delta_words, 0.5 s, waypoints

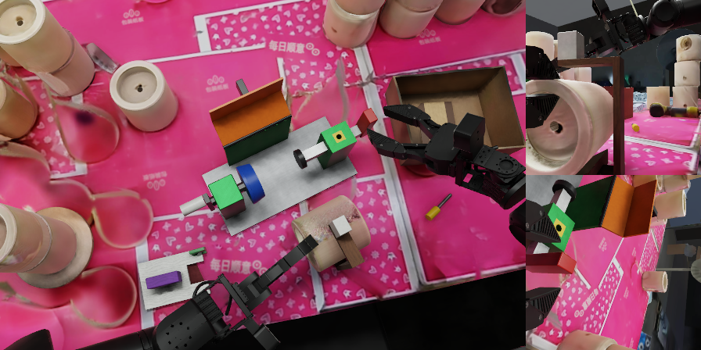R 239 832 321, -70 46 54, 62 1 79, 56. L 95 891 81, 78 0 63, -1 100 1, 17. Camera 1021, 0 97 25, 100 0 0

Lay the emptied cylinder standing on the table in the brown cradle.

R right 0 tipaway 0 close 1 L right 1 down 7 away 1 tipaway 0 close 17
